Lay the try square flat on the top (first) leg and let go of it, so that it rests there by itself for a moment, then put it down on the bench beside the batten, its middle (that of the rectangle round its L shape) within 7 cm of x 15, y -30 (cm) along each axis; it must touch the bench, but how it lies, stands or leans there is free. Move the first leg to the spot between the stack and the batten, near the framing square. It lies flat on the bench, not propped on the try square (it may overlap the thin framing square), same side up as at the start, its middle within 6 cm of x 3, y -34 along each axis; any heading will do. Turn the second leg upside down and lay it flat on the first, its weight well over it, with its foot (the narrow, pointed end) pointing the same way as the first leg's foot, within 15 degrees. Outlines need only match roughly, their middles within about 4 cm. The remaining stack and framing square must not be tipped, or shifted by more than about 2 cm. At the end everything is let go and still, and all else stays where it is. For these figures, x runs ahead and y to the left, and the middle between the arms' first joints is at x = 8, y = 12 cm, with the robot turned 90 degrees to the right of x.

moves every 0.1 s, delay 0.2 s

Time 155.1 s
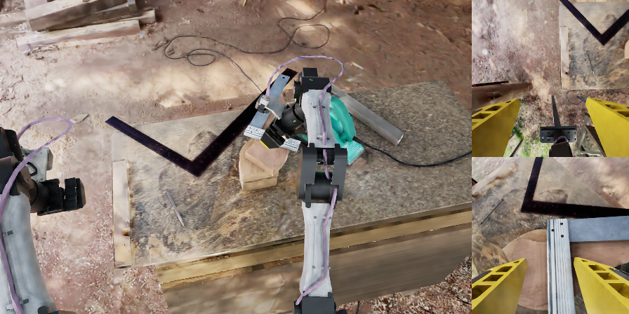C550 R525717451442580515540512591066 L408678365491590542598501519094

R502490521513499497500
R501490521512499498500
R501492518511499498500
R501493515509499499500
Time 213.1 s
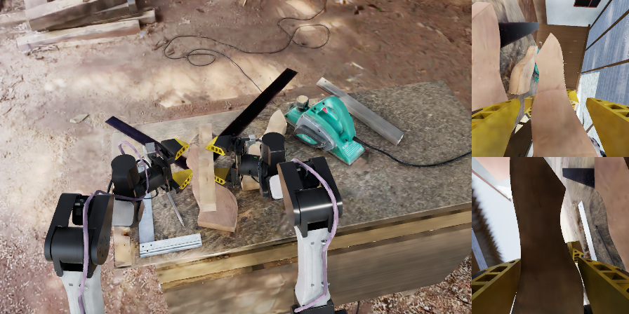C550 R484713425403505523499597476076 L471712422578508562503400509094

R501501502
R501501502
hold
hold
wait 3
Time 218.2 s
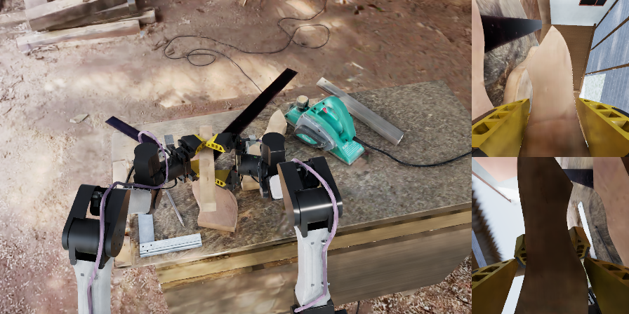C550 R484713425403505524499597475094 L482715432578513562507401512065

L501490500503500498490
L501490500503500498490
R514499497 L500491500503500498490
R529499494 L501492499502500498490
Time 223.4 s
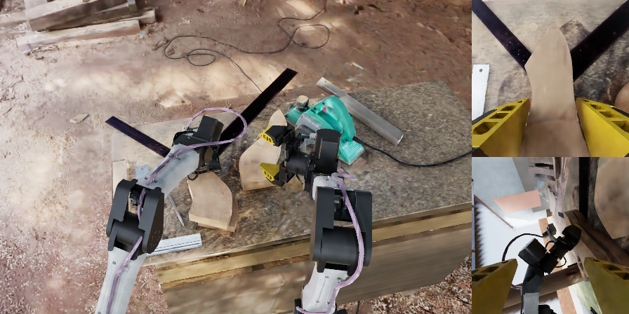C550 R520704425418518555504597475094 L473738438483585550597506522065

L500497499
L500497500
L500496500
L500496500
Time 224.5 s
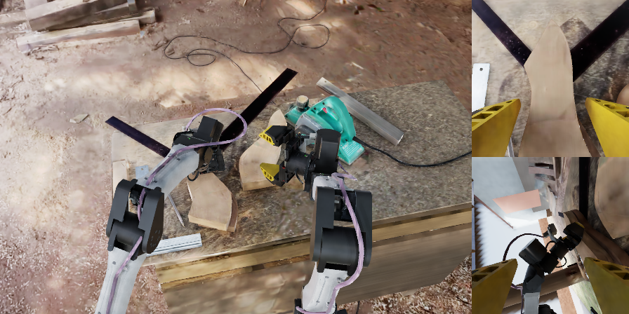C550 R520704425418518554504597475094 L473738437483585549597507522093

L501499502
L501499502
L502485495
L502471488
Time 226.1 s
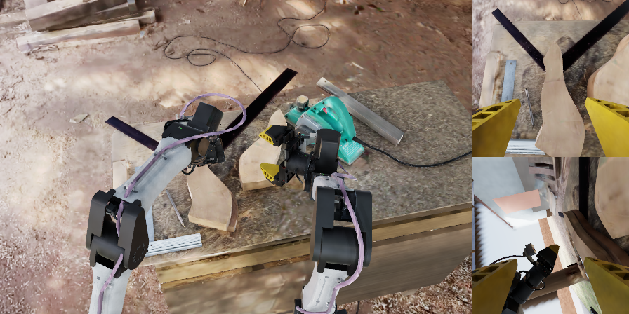C550 R520704425418518554504597475094 L474713424484584552597504523093

L500507501
L501505502
L501505502
L501505502
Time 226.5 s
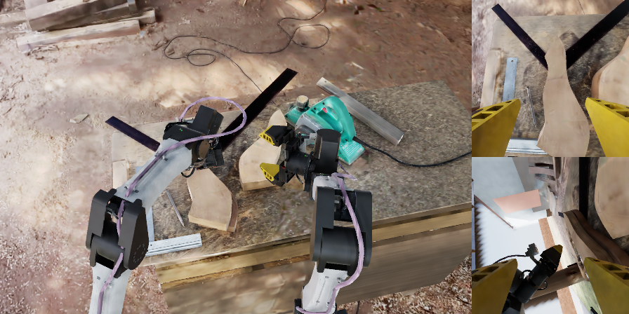C550 R520704425418518554504597475094 L473715423483585551597506523093

L501505501
L501504501
hold
hold
hold
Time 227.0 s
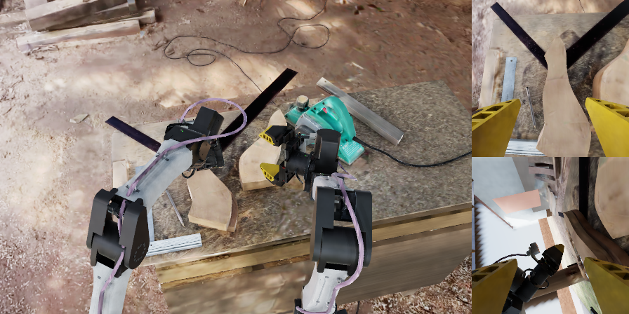C550 R520704425418518554504597475094 L473716423483585550597506523093

hold
hold
hold
hold
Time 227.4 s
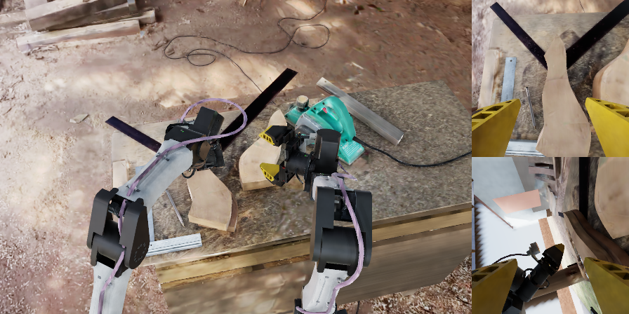C550 R520704425418518554504597475094 L473717423483585550597506523093

hold
hold
hold
hold
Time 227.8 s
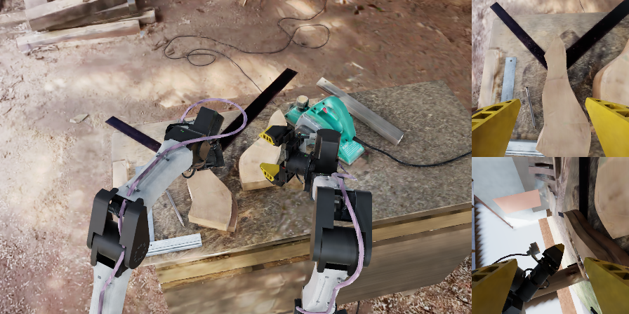C550 R520704425418518554504597475094 L473717423483585550597506523093

hold
hold
hold
hold
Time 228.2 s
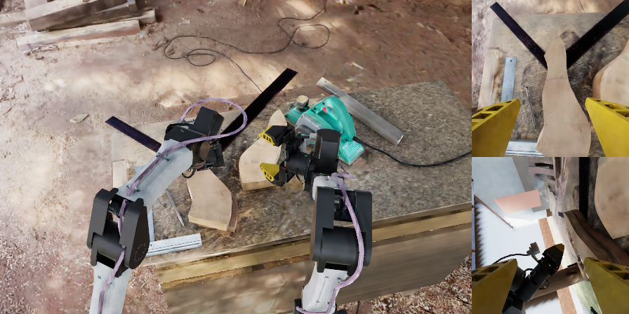C550 R520704425418518554504597475094 L473717423483585550597506523093

done
